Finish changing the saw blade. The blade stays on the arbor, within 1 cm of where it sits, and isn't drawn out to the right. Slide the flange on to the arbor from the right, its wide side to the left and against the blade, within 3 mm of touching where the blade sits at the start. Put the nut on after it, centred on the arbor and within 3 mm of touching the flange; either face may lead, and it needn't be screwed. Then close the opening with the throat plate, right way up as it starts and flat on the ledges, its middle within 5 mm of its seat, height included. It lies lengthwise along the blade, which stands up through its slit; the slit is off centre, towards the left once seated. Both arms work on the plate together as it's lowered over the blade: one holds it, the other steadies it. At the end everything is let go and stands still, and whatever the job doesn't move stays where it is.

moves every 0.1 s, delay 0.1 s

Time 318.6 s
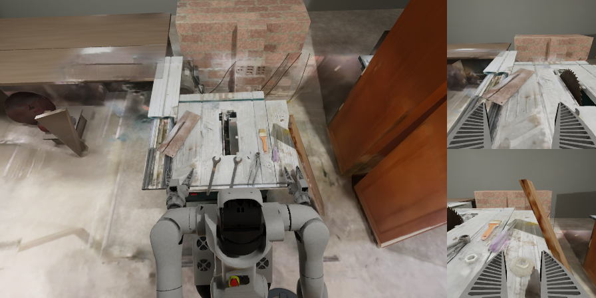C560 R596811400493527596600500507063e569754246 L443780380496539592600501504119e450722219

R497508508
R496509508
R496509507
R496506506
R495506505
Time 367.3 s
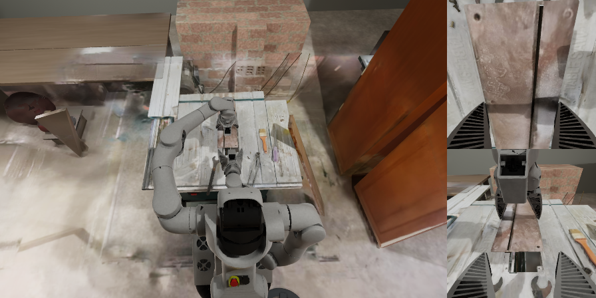C560 R507788416497553585600500504118e542764272 L502798461498594533400499498118e447692377

L507495502
L504499500
Le505494500
Le504494500
L502495503
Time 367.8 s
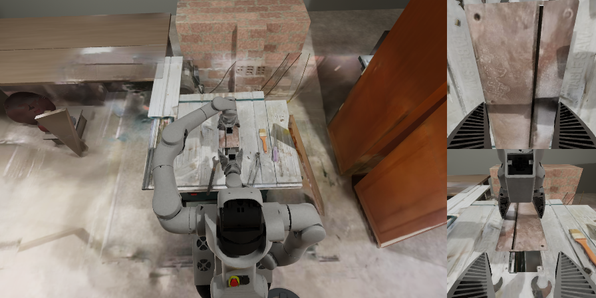C560 R507788416497553585600500504118e542764272 L503797461498594533400499496118e450690377

L502496501
L501498500
hold
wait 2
R501508509 L500501500
R501514516
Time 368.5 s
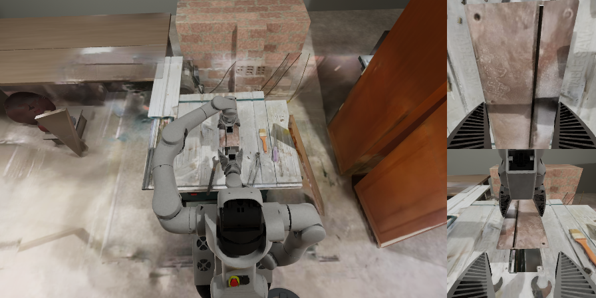C560 R507789417497553585600500504118e542764273 L504796462499594534400500496118e450689377

R500511513
R499509511 L500502499
R499510512 L500503500e505493500
R499510511e507507511 L500503500e506492500
R499508509e509507510 L502495503
